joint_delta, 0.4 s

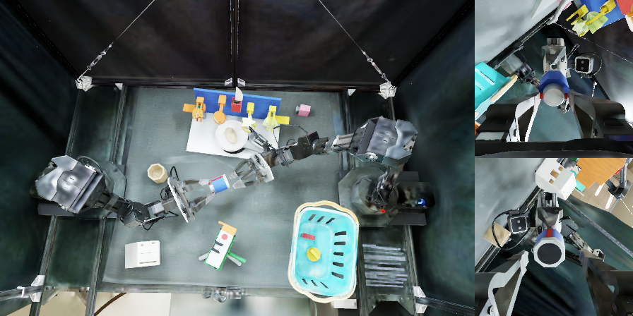R joints -25 17 45 127 70 -105, 19 -9 145, -42 90 -6, -56 -22 80, 61. L joints -25 21 57 130 84 47, -9 64 140, 41 -91 5, 71 36 61, 37. Camera -192 -20 1043, 30 0 -95, 3 -100 1

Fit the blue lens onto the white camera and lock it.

R539527450535471502501 L497497502499506501463
